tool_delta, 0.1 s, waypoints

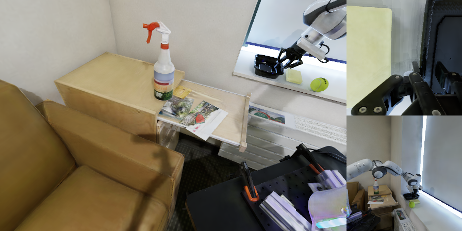R 610 410 848, -32 94 12, -87 -34 35, 29. Camera 482, 5 69 72, 100 -7 0

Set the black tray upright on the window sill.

R498503498500501499505
